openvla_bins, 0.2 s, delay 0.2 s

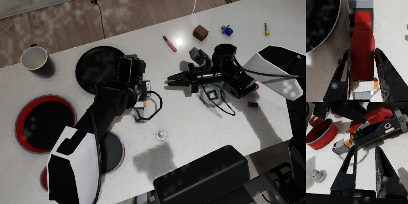R 62 -68 699, -98 14 13, 0 -67 74, 21. L -55 -54 702, 6 -22 97, 100 -3 -6, 29. Camera 718, 0 -32 -95

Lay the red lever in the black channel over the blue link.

128 128 128 128 128 128 52 128 128 130 127 125 130 0
